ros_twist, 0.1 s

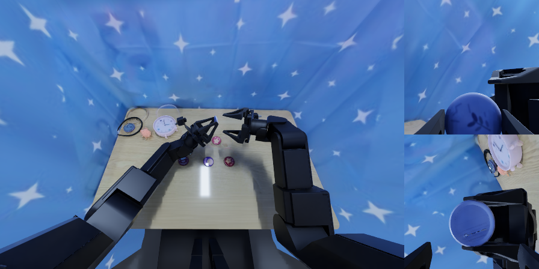R 495 -69 215, 34 90 -28, -49 -8 -87, 67. L 511 -24 202, 42 -76 49, -85 -15 50, 44. Base. Camera 218 27 613, 50 -1 -87, -1 -100 1

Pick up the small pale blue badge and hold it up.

right_twist: {linear: {x: 0.004, y: 0.005, z: -0.001}, angular: {x: 0.00, y: 0.00, z: 0.00}}
right_gripper: {position: 0.067}
left_twist: {linear: {x: 0.007, y: 0.002, z: 0.003}, angular: {x: -0.01, y: 0.00, z: 0.03}}
left_gripper: {position: 0.000}
cmd_vel: {linear: {x: 0.000, y: 0.000}, angular: {z: 0.00}}
